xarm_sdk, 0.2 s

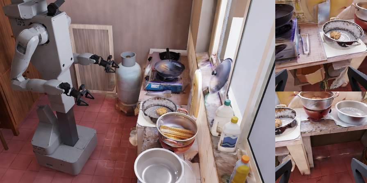R 451 -247 285, 93 1 -36, 2 -100 2, 89. L 454 255 290, 94 2 -33, 2 -100 -1, 89. Base. Head 18 54. Camera 1237 -1503 1358, -26 78 -56, 95 31 0
right.set_servo_cartesian([451.3, -247.2, 285.1, 177.4, -69.1, 3.4])
right.set_gripper_position(842)
left.set_servo_cartesian([453.6, 254.8, 290.1, -177.9, -70.5, -1.0])
left.set_gripper_position(840)
base.move(0.0, 0.0, 0.0)
head.move(17.8, 54.5)

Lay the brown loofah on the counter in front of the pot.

right.set_servo_cartesian([451.4, -247.2, 285.2, 177.4, -69.2, 3.4])
left.set_servo_cartesian([453.7, 254.9, 289.8, -177.9, -70.5, -1.0])
base.move(7.4, -7.0, -0.1)
